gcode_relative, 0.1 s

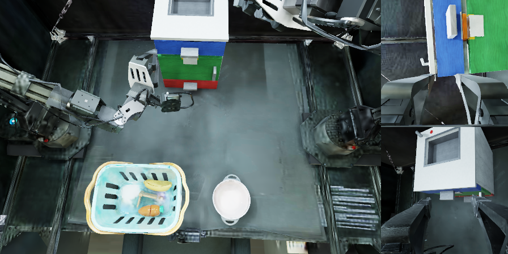R 140 -99 428, 66 43 -62, 5 -85 -53, 49. L 139 116 263, 93 -32 -19, -18 7 -98, 29. Camera -244 3 777, 34 2 -94, 3 -100 -1

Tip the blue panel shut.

T1 G91 G1 X0.0 Y0.0 Z0.0 A0.0 B0.0 C0.0 S49.6
T2 G91 G1 X-3.3 Y5.0 Z0.7 A-0.1 B0.1 C0.1 S48.6
